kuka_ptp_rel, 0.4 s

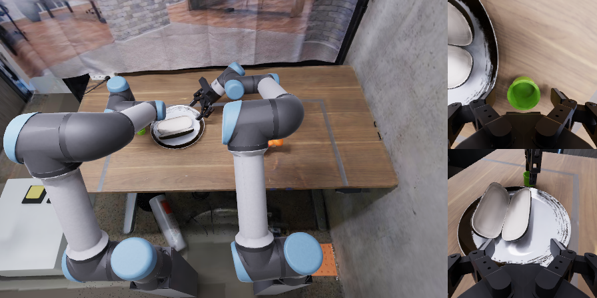R joints -176 -41 72 -102 -42 -115, 674 112 60, -27 73 -63, 94 35 0, 84. L joints -181 -60 102 -132 -90 154, 609 373 32, 0 0 -100, -42 91 0, 85. Camera -134 -32 1042, 52 1 -86, -3 -100 -2

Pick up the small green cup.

R: GRIP(84.5)
L: PTP_REL {A1 -0.02, A2 -0.07, A3 0.02, A4 0.05, A5 0.00, A6 -0.02}
L: GRIP(85.0)
